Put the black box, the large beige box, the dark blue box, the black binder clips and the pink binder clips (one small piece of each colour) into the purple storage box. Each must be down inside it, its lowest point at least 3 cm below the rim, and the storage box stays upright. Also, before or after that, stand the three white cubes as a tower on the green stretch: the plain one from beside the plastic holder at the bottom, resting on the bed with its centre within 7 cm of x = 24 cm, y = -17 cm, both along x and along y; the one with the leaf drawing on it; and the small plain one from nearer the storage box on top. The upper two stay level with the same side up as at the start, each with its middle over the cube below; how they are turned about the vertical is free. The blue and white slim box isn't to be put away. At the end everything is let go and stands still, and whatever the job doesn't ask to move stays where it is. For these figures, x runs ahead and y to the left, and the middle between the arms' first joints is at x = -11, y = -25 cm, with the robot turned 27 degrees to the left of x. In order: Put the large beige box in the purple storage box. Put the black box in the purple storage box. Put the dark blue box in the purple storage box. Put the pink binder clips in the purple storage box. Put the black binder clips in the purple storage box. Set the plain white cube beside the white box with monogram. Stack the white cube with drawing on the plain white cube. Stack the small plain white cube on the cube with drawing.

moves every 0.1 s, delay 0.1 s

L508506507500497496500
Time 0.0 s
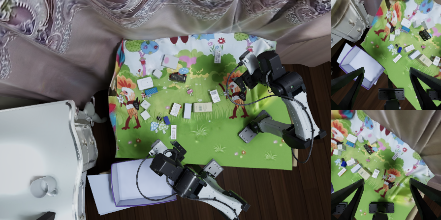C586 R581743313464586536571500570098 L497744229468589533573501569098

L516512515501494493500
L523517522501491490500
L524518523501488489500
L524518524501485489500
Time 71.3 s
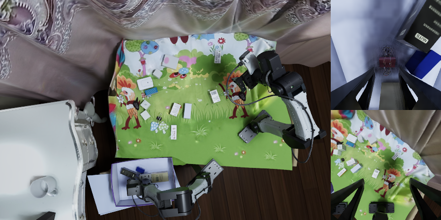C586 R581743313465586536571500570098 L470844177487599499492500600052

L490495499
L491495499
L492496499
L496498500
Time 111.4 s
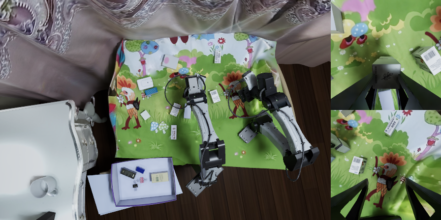C586 R598791306471588538581502559081 L538806302511595530595499467035

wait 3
L500503501
L500506501
L500505501
L500504500
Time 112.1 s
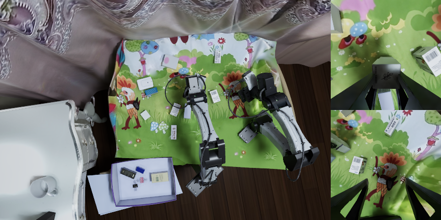C586 R598791306470588538581502559081 L538807302511595530594500467035

L500503500500500500540
L500502500500500500540
L500502500500500500533
L500502499500500500513
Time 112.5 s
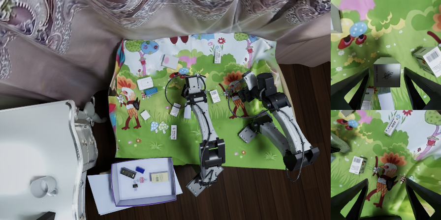C586 R598791306470588538581502559081 L538807302511595530595500467077

L500502499500500500506
hold
hold
hold
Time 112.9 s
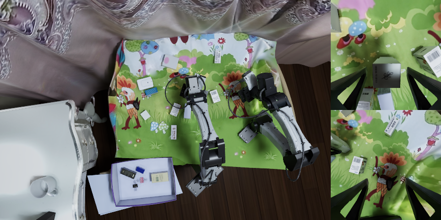C586 R598791306470588538581502559081 L538808302511595529595499467086

L500492502
L500483503
L499474506
L498464513503500500500
L498456513504500500500
L498454508504500500500
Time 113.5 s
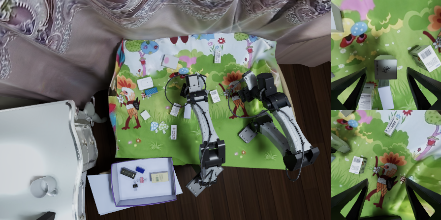C586 R598791306470588538581502559081 L538802302511596526594498467086

L490457500504496500500
L481459494504493501500
L469463488504488501500
L458461488506484502500
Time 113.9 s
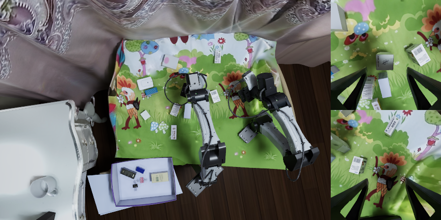C586 R598791306470588538581502559081 L538797300512597523595496470086

L452463486506481502500
L454470483504481502500
L456476481503481502500
L457480479502481502500
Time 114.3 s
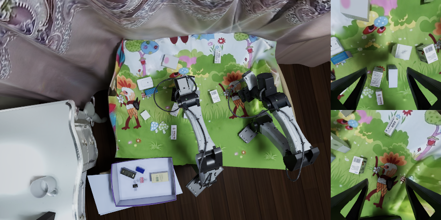C586 R598791306470588538581502559081 L524792296506596526599497487086

L457483477501481502495
L456484476501481501495
L457485475501481501493
L457486475501481501495
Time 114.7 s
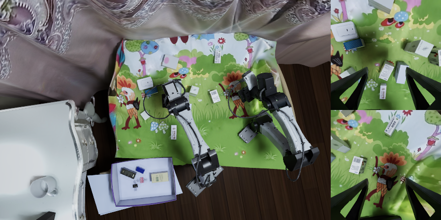C586 R598791306470588538581502559081 L511791290501597526600497506081

L458487476501481502494
L458487476501481502500
L458489476500481502495
L457491476500481501500
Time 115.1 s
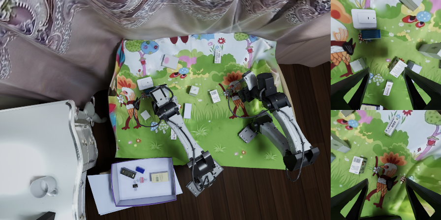C586 R598791306470588538581502559081 L498792284496597524597498525074

L457494478500481501500
L455496480501481502500
L455502482500482502500
L456505483500482502500
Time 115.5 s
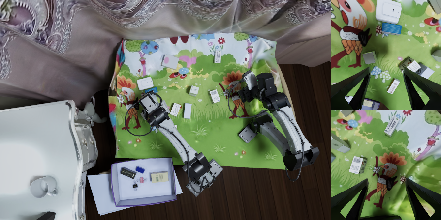C586 R598791306470588538581502559081 L486793276492598520590498543072

L467500491501487502500
L473504493502490503500
L477506497503492503500
L479511494501493502500
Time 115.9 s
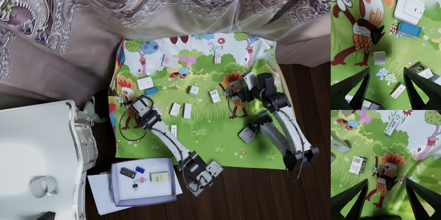C586 R598791306470588538581502559081 L477797273489597520584499554072

L487512490499494500500
L492514491498496499500
L494512493499497500500
L494512494
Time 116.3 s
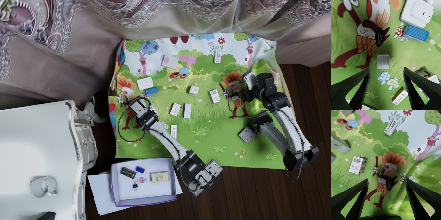C586 R598791306470588538581502559081 L474801273487597520582499557072

L495513493
L494511493
L494510493
L494509493
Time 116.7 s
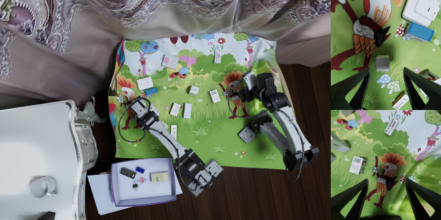C586 R598791306470588538581502559081 L474804273487597520582499557072

L494509493
L494507494
L494504493
L494502494
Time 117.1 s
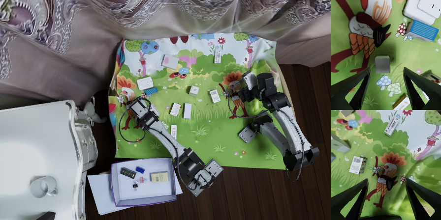C586 R598791306470588538581502559081 L474807273487597519582499557072

L494501494
L494501494
L494500494
L495501495
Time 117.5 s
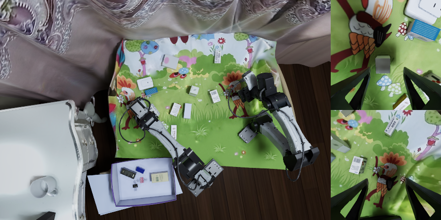C586 R598791306470588538581502559081 L474807272487597519582499558072

L497500497
hold
hold
hold
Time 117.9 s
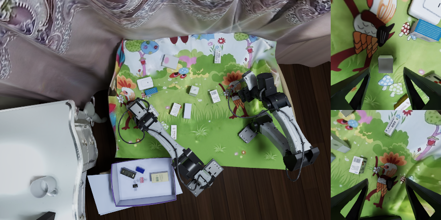C586 R598791306470588538581502559081 L473807271487597519581500559072

L500508498
L499516497500501500500
L501522496
L501523497
L502519499
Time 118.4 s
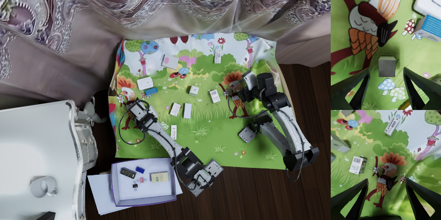C586 R598791306470588538581502559081 L472812271486597519581500559072

L502516500
L501511500
L501509500
L501505500500502500495
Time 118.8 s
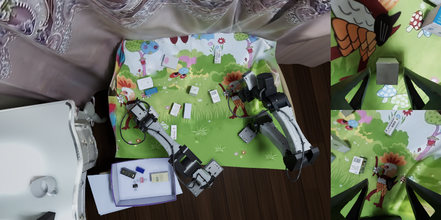C586 R598791306470588538581502559081 L472817270487597519581500559072

L501502500500502500495
L501500501500502500490
L501500501500502500490
L501500501500502500490
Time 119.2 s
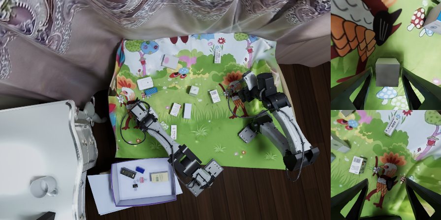C586 R598791306470588538581502559081 L472818270487597518581500559061

L501500501500502500490
L500500501500502500490
L501500501500501500490
L501500501500501500490
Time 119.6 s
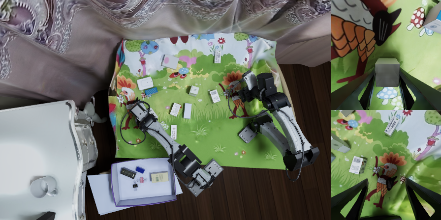C586 R598791306470588538581502559081 L473818270487597518581500558046

L500499501501500500490
L500499501501500500490
L500499501500500500490
L500499500500500500495
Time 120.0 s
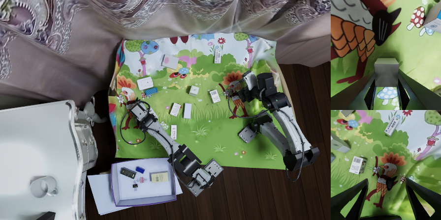C586 R598791306470588538581502559081 L473818270487597518581500558037

L500499501500500500495
L500492501500500500495
L500485500500500500505
L499472501
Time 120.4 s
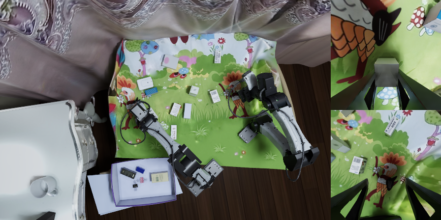C586 R598791306470588538581502559081 L473818270487598518581500558037

L497459503
L493451507504500504500
L491447510506500505500
L492454508506500505500
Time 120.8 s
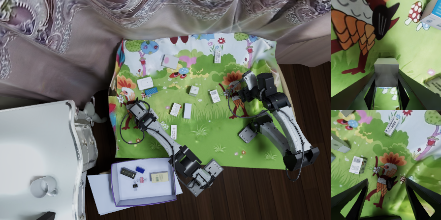C586 R598791306470588538581502559081 L474814268492599513581499558037

L492462509506500506500
L493470507505500505500
L494474506505500504500
L494474506505500505500
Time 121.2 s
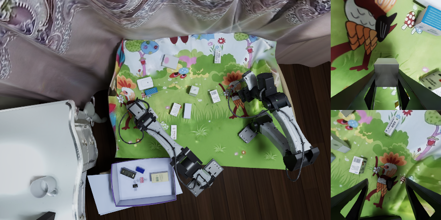C586 R598791306470588538581502559081 L474810269491599514581499558037

L494474506505500505500
L495477505504500504500
L496483504503500503500
L499494501
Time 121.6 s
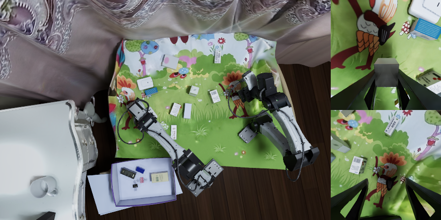C586 R598791306470588538581502559081 L472804270487597518581500558037

hold
L501503499
L501503499
L501503499
L501503499
L501503499
L501503499
L501503499
L501503499
L501503499
L512500504499504499500
L522497509499509499500
L532493514499513499500
